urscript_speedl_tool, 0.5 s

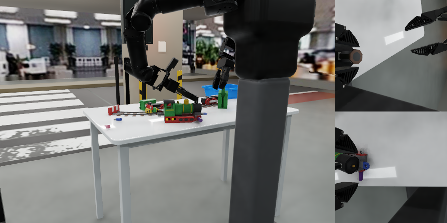R 270 179 1298, -30 90 -31, 38 -18 -91, 49. L 138 217 1235, 88 47 12, 14 1 -99, 32. Camera 344, 0 23 97, 100 0 0

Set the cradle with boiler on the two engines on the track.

speedl(in_tool([0.000, 0.000, 0.000, 0.00, 0.00, 0.00]), a=5) # right
rq_move(126) # right
speedl(in_tool([0.001, 0.001, -0.059, -0.01, 0.00, 0.01]), a=5) # left
rq_move(137) # left
